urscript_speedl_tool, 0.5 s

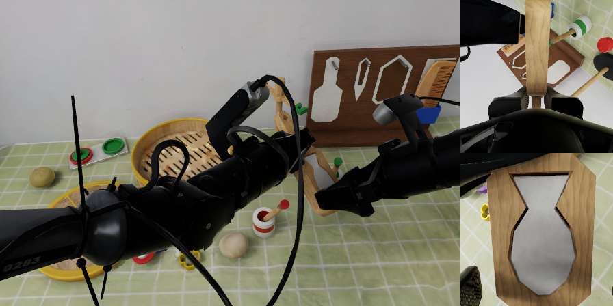R 129 359 288, -65 70 31, 69 35 64, 80. L 74 333 349, 63 30 72, -59 78 19, 19. Camera 539, -5 70 71, 100 7 0

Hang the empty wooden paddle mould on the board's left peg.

speedl(in_tool([0.001, -0.002, -0.048, 0.00, 0.00, 0.00]), a=5) # right
rq_move(52) # right
speedl(in_tool([-0.114, 0.078, -0.030, -0.11, -0.24, 0.33]), a=5) # left
rq_move(237) # left
